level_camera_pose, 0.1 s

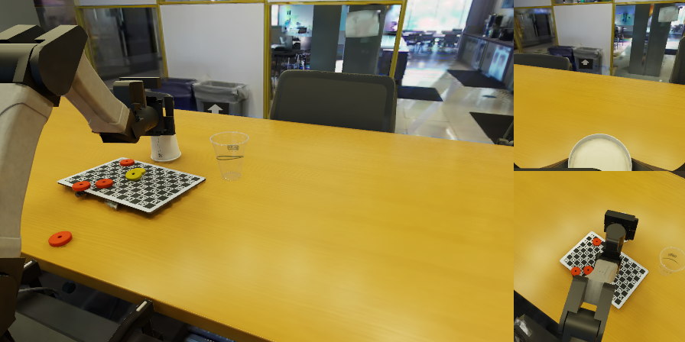R -274 282 847, 5 13 99, 100 0 -5, 65. Camera 377, 0 45 89, 100 0 0
R432571462505513599600500495065

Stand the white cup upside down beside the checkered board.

R432572462505513599600499495063
